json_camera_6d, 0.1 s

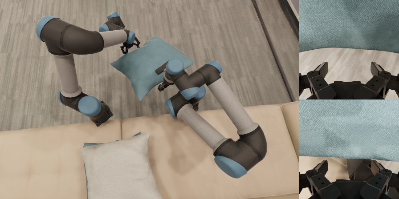R 114 -92 979, 1 20 98, 79 -60 12, 85. L -115 -355 1203, 45 70 55, -79 60 -12, 85. Camera 1534, 0 -30 -95
{"right": {"position": [0.114, -0.092, 0.979], "rotation": [-0.607, -0.777, 0.164, 0.794, -0.596, 0.117], "gripper": 0.085}, "left": {"position": [-0.115, -0.355, 1.203], "rotation": [0.411, 0.381, -0.828, -0.792, 0.598, -0.117], "gripper": 0.085}}

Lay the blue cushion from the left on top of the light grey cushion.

{"right": {"position": [0.112, -0.077, 0.964], "rotation": [-0.613, -0.779, 0.130, 0.790, -0.604, 0.104], "gripper": 0.085}, "left": {"position": [-0.117, -0.341, 1.176], "rotation": [0.414, 0.397, -0.819, -0.788, 0.607, -0.104], "gripper": 0.085}}
